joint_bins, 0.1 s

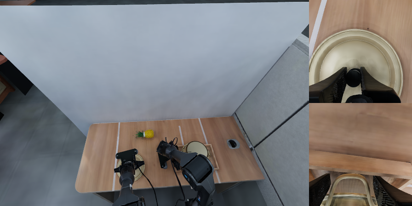R joints 30 103 -50 -29 60 -45, 248 -96 26, 6 -48 -88, 99 15 -2, 69. L joints 9 72 -19 2 20 -3, 216 202 32, 38 9 -92, 24 -97 0, 23. Camera -72 59 936, 65 -1 -76, -3 -100 -1

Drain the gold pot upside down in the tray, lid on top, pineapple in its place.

129 127 127 129 130 127 194 128 128 128 128 128 128 20
